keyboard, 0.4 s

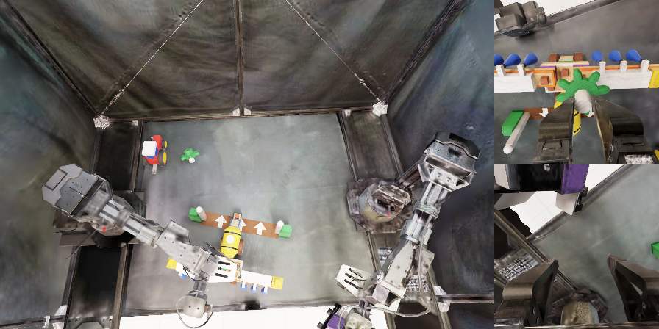R 290 858 21, -1 100 0, -85 -1 52, 62. L -101 861 71, -1 100 0, -99 -1 17, 19. Camera 1033, 0 91 42, 100 0 0

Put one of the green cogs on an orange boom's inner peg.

L> a1 f3 x19
